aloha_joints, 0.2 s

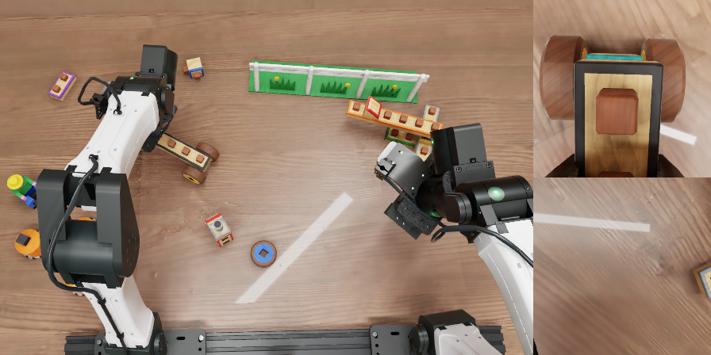R joints 7 65 56 -62 -6 -42, 244 -207 167, 34 11 -93, 73 -65 20, 78. L joints -6 113 82 -48 -23 -65, 417 274 78, 23 34 -91, 88 -48 4, 31. Camera 20 38 903, 33 -1 -94, -2 -100 0
[-0.101, 1.970, 1.439, -0.838, -0.398, -1.139, 0.33, 0.123, 1.142, 0.985, -1.090, -0.104, -0.741, 0.83]

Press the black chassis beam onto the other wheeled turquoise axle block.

[-0.099, 1.994, 1.441, -0.837, -0.413, -1.134, 0.00, 0.123, 1.142, 0.985, -1.090, -0.104, -0.741, 0.83]
